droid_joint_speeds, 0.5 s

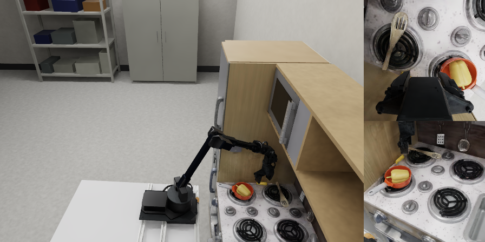R joints 21 29 -5 2 64 85, 371 145 107, 1 1 -100, -90 -43 -1, 51. Camera 36 -755 970, -3 85 -53, 100 4 0

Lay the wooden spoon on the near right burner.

[-0.06, 0.49, -0.83, -0.01, 0.32, 0.39, 0.00]
